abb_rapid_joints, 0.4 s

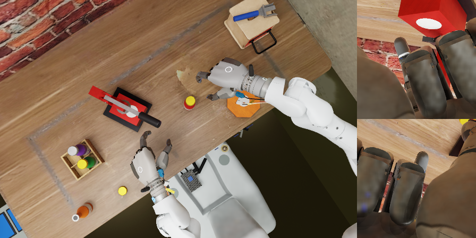R joints -56 -53 -2 -126 -25 -13 45, 530 -181 199, 8 23 -97, -100 4 -7, 47, tips -70 -133 233, -67 -191 234, -33 -144 134, -12 -146 130, 7 -153 122. L joints 76 7 25 -135 75 36 -26, 477 51 133, 32 -52 -79, 84 55 -2, 62, tips -63 128 220, -62 202 221, -24 149 122, -4 151 119, 16 156 110. Camera 450 -7 979, 6 -5 -100, -55 -83 1
T_ROB_R: MoveAbsJ [-56.1,-53.3,-2.5,-126.5,-25.5,-13.2,45.4], vmax, fine, tool0;
T_ROB_R: g_MoveTo 46.9;
T_ROB_R: Set_thumb [-70.2,-132.6,233.4];
T_ROB_R: Set_index [-66.8,-190.5,234.3];
T_ROB_R: Set_middle [-33.2,-143.6,133.8];
T_ROB_R: Set_ring [-12.5,-146.1,130.2];
T_ROB_R: Set_little [6.8,-152.8,122.0];
T_ROB_L: MoveAbsJ [76.3,7.0,24.6,-134.9,74.8,35.9,-26.1], vmax, fine, tool0;
T_ROB_L: g_MoveTo 62.1;
T_ROB_L: Set_thumb [-62.6,127.7,220.1];
T_ROB_L: Set_index [-62.0,201.9,221.0];
T_ROB_L: Set_middle [-24.4,148.5,121.7];
T_ROB_L: Set_ring [-3.6,150.8,118.5];
T_ROB_L: Set_little [16.0,156.2,110.1];

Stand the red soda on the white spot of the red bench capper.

T_ROB_R: MoveAbsJ [-60.7,-50.7,1.4,-130.1,-26.1,-18.8,43.8], vmax, fine, tool0;
T_ROB_R: g_MoveTo 49.7;
T_ROB_R: Set_thumb [-70.2,-132.7,233.4];
T_ROB_R: Set_index [-66.8,-190.4,234.3];
T_ROB_L: MoveAbsJ [69.7,8.7,25.8,-130.3,67.3,28.0,-28.5], vmax, fine, tool0;
T_ROB_L: g_MoveTo 67.1;
T_ROB_L: Set_thumb [-62.9,126.7,220.1];
T_ROB_L: Set_index [-62.5,203.0,221.0];
